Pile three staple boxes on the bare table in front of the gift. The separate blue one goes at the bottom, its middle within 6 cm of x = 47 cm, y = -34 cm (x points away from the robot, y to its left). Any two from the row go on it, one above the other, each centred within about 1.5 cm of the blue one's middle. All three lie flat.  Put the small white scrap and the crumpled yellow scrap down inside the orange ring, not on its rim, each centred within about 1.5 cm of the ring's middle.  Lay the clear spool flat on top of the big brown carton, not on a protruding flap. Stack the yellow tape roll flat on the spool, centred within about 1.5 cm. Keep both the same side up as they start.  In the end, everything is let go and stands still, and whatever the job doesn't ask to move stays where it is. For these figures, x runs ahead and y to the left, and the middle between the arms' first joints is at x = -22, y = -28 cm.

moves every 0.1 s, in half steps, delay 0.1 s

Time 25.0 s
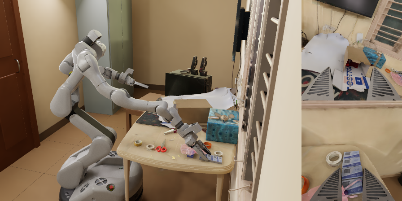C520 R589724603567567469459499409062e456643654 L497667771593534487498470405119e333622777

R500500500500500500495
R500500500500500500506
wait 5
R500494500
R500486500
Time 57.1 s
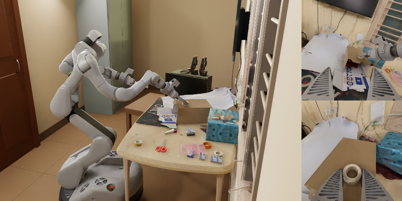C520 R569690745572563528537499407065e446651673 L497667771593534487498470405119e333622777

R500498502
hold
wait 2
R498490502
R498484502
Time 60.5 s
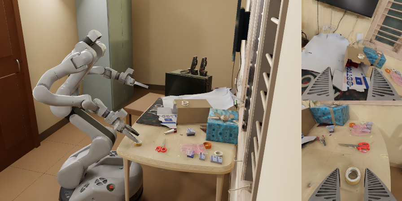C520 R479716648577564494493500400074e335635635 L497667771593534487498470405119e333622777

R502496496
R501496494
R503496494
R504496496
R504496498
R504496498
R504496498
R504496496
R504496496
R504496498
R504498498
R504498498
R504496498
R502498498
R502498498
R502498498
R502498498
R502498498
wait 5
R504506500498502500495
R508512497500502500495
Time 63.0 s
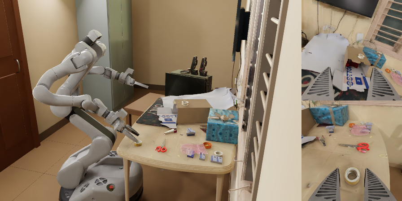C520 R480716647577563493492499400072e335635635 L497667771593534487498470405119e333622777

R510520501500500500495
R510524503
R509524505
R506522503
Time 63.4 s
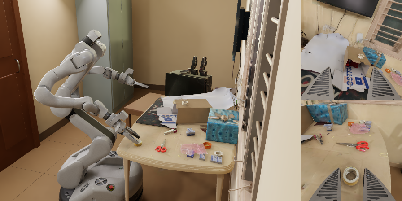C520 R481720647577563493492498400068e337637635 L497667771593534487498470405119e333622777

R502518504
R503516506
R501512506502500500495
R501508506502500500495
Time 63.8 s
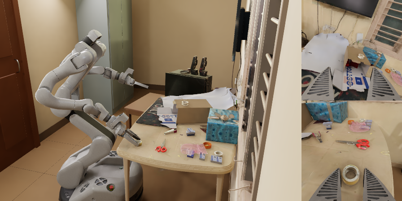C520 R482724646577563493492498400065e338639636 L497667771593534487498470405119e333622777

R501504506500500500491
R501504506500498500493
R500502504500500500491
R500502504500500500491
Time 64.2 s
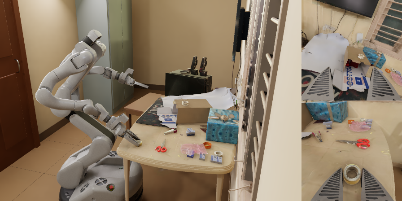C520 R482724647577563493492498400053e338639636 L497667771593534487498470405119e333622777

R500500504502500500491
R500500504502500500491
R500502504500500502495
R500502502500500502495
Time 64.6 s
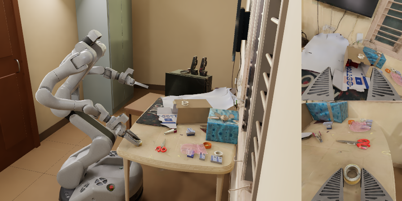C520 R482724647577563493492498400052e338639636 L497667771593534487498470405119e333622777

R500500504502500500495
R500500504502500500506
hold
R498502502
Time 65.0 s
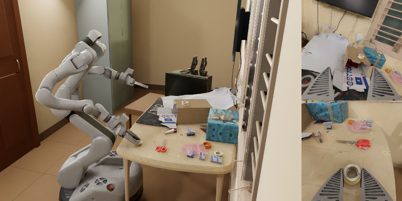C520 R482724647578563493492499400052e338639636 L497667771593534487498470405119e333622777

R498502502
R498502502
hold
hold
hold
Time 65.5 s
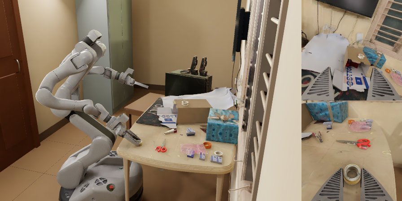C520 R482724647577563493492499400052e338639636 L497667771593534487498470405119e333622777

R498494500
R500488502
R509458513500498496500
R518432522499496492500
R539416544499494490500
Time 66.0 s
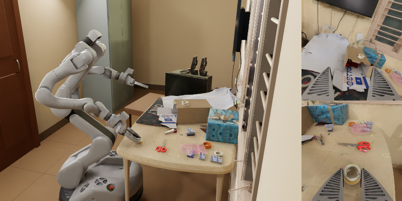C520 R484717649579561494493499400052e339639635 L497667771593534487498470405119e333622777

R553410561499492490500
R569406579501488490500
R575410582501488490500
R583412584501488488500
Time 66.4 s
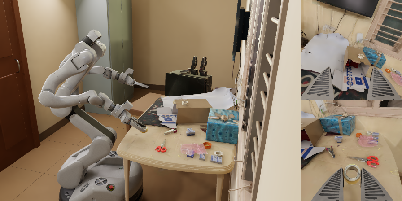C520 R494701663582557499500499400052e347647636 L497667771593534487498470405119e333622777

R587414583501488488500
R592418585499488490500e618586546
R594418587499488490500e629580561
R596420588501490490500
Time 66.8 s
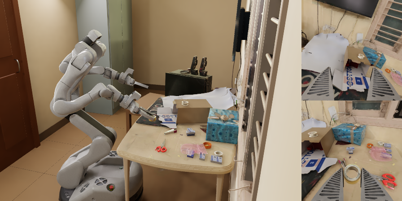C520 R510688680584554506508499400052e368661643 L497667771593534487498470405119e333622777

R596430588501490492500
R596438592501488494500
R597444594501488494500
R597454596502488498500
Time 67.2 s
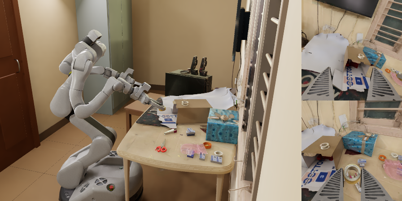C520 R527678698585551513516499401052e395669657 L497667771593534487498470405119e333622777

R595462598500486500500
R597468602500486502500
R595476602500486502500
R594484605498486504500
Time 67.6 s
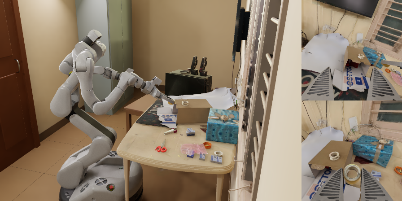C520 R544674718582554521526499403052e419665668 L497667771593534487498470405119e333622777

R597488600498488504500
R595492598498488504500
R592496593496488504500
R576512572497492506500
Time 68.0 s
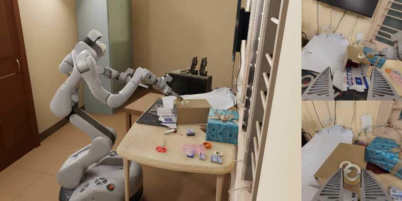C520 R561676738576559528535499406052e437656675 L497667771593534487498470405119e333622777

R560524554497494506500
R531532529496496504500e538472496
R515530508496498502500e519488486
R508522495
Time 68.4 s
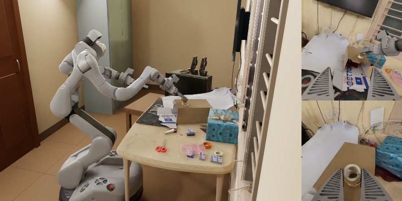C520 R568683745573563529538499407052e446650677 L497667771593534487498470405119e333622777

R504510498
hold
hold
hold
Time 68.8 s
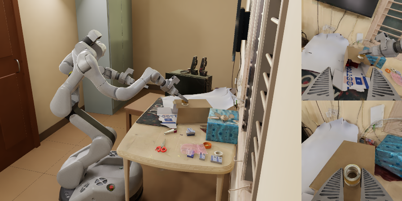C520 R569684745572563529538499407052e446650676 L497667771593534487498470405119e333622777

hold
hold
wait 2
R500500500500500500518
R500500500500502500518
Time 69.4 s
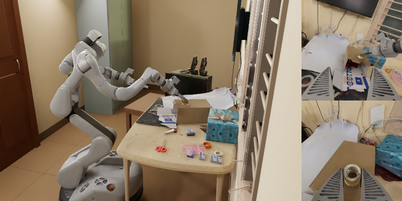C520 R569684745573563529538499407058e446650676 L497667771593534487498470405119e333622777

R500500500500500500511
hold
hold
hold
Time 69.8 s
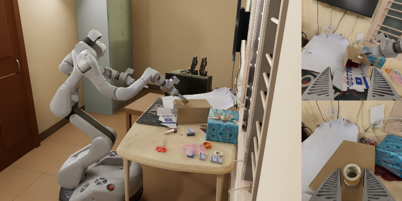C520 R569684745573563529538499407068e446650676 L497667771593534487498470405119e333622777

hold
R498490500
R496482500
R479454492504502496500
R462432486505502491500
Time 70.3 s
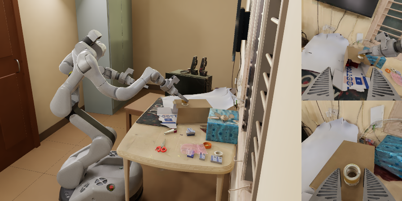C520 R568680744574561528537498407068e445651675 L497667771593534487498470405119e333622777

R440440482505500489500e461534476
R431452475507498489500e450542467
R451474477503500492500
R470492485
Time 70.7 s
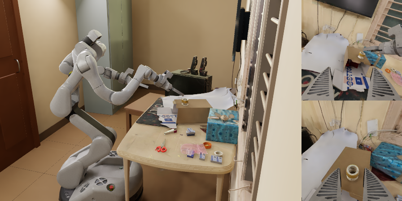C520 R557669740578555531537499407068e439656672 L497667771593534487498470405119e333622777

R487498493
R496500496e497504490
Re499502490
R502496498
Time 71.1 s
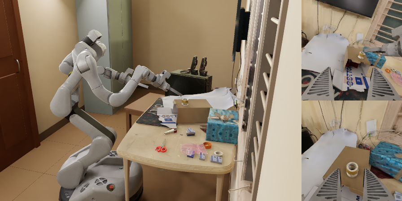C520 R555670739578555530537498407068e437657672 L497667771593534487498470405119e333622777

hold
hold
hold
hold
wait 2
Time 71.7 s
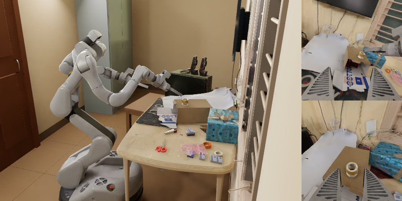C520 R555669739578555530537498407068e437657671 L497667771593534487498470405119e333622777

hold
hold
hold
hold
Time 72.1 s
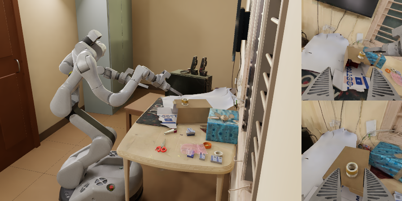C520 R555669739578555530537498407068e437657671 L497667771593534487498470405119e333622777

hold
hold
hold
hold
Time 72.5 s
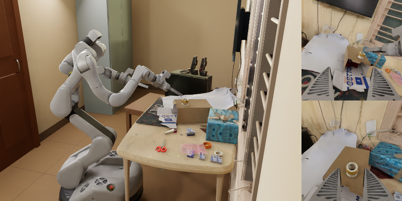C520 R555669739578555530537499407068e437657671 L497667771593534487498470405119e333622777

done
